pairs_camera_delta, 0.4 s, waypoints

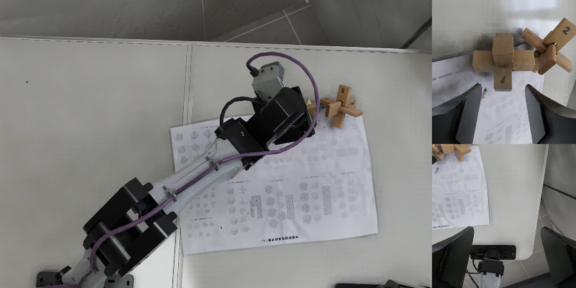R 401 10 728, 2 -32 95, 100 2 -2, 87. L 177 -44 999, 51 -34 79, 79 -16 -59, 54. Camera 1028, 0 -17 -99

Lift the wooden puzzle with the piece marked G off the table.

L: position x=-1 y=-7 z=+3 rotation rx=-0.5 ry=+0.0 rz=+0.0 grip=-1
